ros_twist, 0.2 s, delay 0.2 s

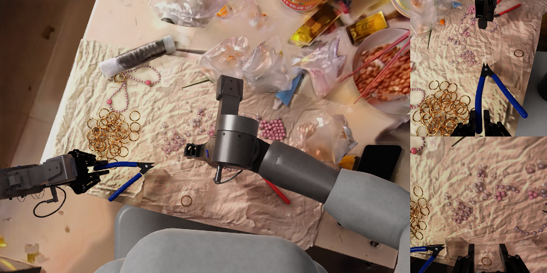R 279 9 76, 5 24 -97, -22 -94 -24, 37. L 263 214 53, 21 -79 -58, -98 -20 -8, 12. Camera 102 3 1277, 18 0 -98, -2 -100 0

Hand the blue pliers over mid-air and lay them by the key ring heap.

right_twist: {linear: {x: -0.096, y: 0.034, z: -0.049}, angular: {x: -0.27, y: 0.00, z: 0.67}}
right_gripper: {position: 0.037}
left_twist: {linear: {x: -0.021, y: 0.063, z: -0.062}, angular: {x: -0.03, y: 0.15, z: -0.20}}
left_gripper: {position: 0.000}
